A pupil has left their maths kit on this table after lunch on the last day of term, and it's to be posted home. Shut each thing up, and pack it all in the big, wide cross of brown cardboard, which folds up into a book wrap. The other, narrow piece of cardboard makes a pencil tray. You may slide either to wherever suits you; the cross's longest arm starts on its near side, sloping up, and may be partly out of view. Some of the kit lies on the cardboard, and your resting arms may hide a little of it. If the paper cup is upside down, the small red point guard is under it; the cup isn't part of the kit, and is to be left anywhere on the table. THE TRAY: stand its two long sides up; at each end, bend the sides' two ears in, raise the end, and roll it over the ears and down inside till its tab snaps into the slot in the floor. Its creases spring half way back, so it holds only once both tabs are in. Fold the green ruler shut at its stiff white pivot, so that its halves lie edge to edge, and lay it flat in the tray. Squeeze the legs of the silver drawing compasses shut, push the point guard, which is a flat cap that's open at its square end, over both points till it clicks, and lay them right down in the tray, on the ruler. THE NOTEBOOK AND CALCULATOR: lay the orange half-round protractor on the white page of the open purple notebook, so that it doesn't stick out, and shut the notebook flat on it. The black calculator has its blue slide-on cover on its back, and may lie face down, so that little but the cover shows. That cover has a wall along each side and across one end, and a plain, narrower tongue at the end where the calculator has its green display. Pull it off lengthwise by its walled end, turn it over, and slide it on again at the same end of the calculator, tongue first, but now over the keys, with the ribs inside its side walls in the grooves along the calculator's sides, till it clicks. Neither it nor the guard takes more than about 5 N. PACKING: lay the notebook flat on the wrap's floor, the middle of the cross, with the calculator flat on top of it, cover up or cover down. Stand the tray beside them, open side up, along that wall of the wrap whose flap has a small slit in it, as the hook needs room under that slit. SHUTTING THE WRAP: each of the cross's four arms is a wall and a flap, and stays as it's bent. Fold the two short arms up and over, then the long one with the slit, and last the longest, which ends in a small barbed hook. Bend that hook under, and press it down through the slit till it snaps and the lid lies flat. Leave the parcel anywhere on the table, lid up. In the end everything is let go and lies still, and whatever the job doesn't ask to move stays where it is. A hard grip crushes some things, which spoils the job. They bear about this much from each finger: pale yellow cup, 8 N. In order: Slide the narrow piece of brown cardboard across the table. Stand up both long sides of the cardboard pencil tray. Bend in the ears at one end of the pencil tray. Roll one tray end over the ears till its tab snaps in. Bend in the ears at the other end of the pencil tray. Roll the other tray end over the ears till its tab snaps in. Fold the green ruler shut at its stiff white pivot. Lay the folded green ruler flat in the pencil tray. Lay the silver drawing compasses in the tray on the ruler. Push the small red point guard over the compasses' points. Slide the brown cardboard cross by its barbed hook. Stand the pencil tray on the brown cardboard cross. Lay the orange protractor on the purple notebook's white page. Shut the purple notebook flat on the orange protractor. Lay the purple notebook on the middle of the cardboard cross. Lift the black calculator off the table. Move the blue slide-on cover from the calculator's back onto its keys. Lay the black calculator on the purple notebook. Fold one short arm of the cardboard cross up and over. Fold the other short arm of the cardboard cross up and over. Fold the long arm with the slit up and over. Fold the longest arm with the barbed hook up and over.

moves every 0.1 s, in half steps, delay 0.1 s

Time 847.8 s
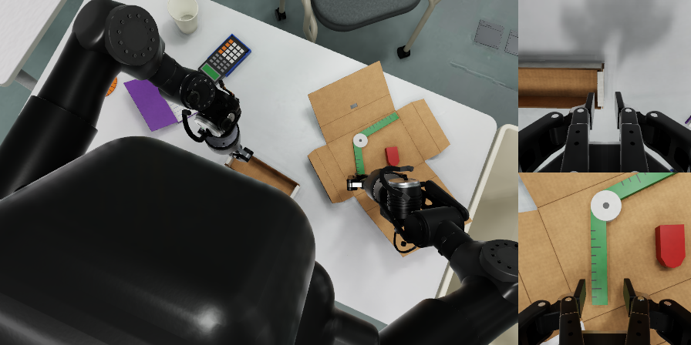C580 R564756291498595531600500509044e583648235 L480746303502600498585497448025e447630319

R495516504
R495516504
R496510502
R496506500
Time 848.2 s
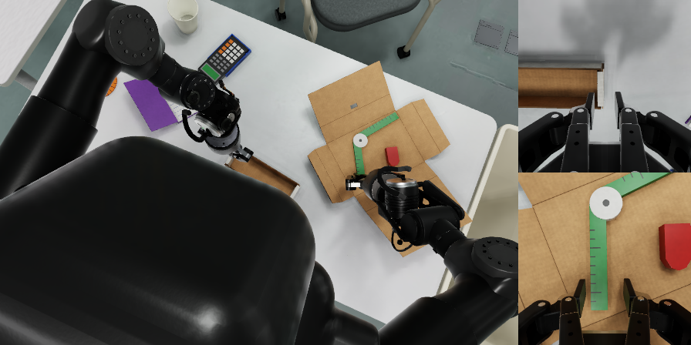C580 R564759291498595531600500509044e581650236 L480746303502600498585497448025e447630319

R496502502
R496500502
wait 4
R498502501
R499504503
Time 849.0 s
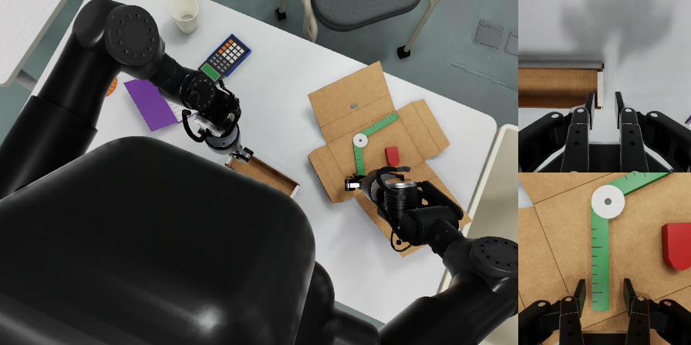C580 R564759291497595531600500509044e581651236 L480746303502600498585497448025e447630319

R500506500
R499506498
R501506497
R500500500
